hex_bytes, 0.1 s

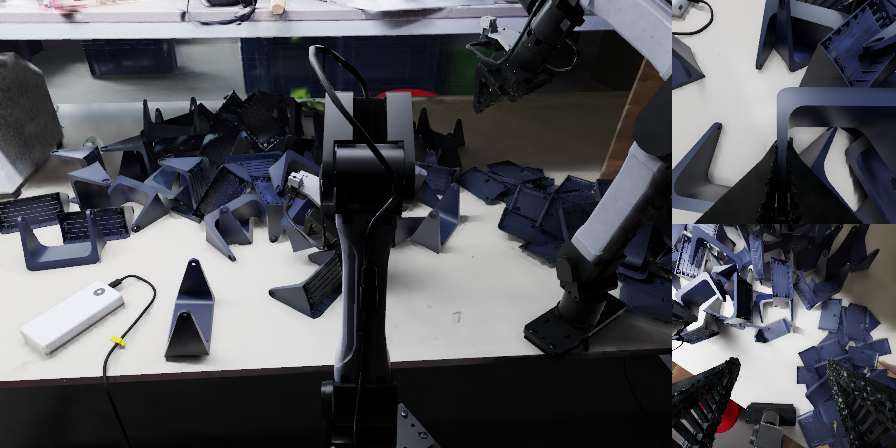R 291 300 831, -27 89 37, 82 1 57, 94. L -51 532 739, -55 78 29, 38 -8 92, 9. Camera 616, 0 57 82, 100 0 0

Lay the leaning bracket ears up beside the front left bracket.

8008008008008008000008507FE7B57D98137F1FFF
